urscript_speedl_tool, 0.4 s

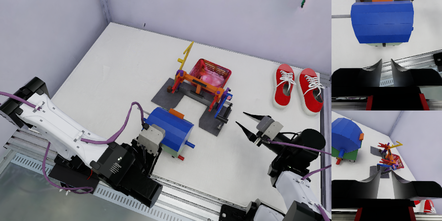R 252 622 356, -72 1 70, 60 -50 63, 35. L -40 670 248, 43 60 68, 84 0 -54, 27. Camera 800, 1 85 53, 100 -1 0

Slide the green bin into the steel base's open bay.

speedl(in_tool([0.000, 0.000, 0.000, 0.00, 0.00, 0.00]), a=5) # right
rq_move(152) # right
speedl(in_tool([-0.015, -0.002, 0.007, 0.00, 0.03, 0.04]), a=5) # left
rq_move(180) # left
